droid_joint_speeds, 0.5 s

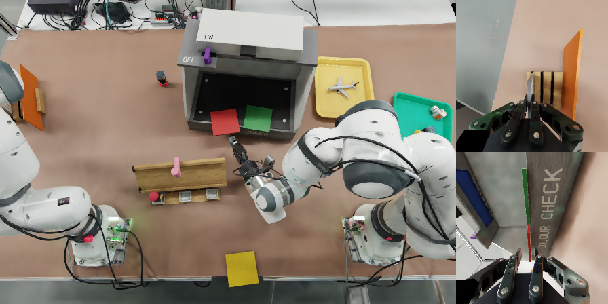R joints 62 40 15 -133 -133 87 -103, 309 8 90, 88 47 0, 0 -1 -100, 31. L joints 9 39 36 -96 -20 135 31, 516 1007 124, -1 19 -98, 33 -93 -19, 7. Camera -88 16 1042, 35 1 -94, 0 -100 -1

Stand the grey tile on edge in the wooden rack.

[0.00, 0.00, 0.00, 0.00, 0.00, 0.00, 0.00, 0.64, 0.25, 0.06, -0.15, 0.17, -0.14, -0.18, 0.17, 1.00]
